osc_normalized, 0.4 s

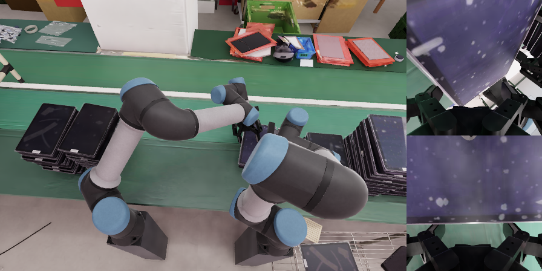R 379 -347 69, 5 -1 -100, 98 -19 5, 85. L 400 -211 100, -73 -28 -62, -22 -77 60, 85. Camera -173 -18 1025, 54 3 -84, 6 -100 1

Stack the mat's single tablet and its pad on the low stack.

[-0.021, -0.064, 0.123, -0.001, -0.007, 0.015, -1.00, -0.028, -0.062, 0.123, 0.001, 0.009, 0.017, -0.99]
